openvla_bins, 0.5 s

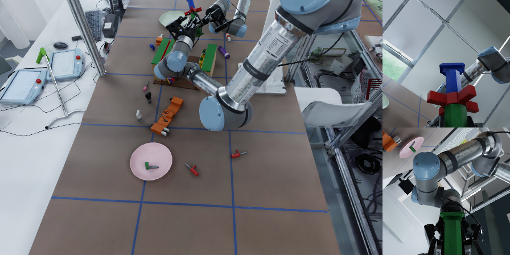R 58 -516 1175, -42 66 -62, 71 -18 -68, 50. L 16 -519 1128, 25 -82 51, 76 -16 -64, 31. Camera 1026, 0 -58 -82

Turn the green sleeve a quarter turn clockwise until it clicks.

121 139 118 128 126 131 144 128 128 128 128 128 128 1
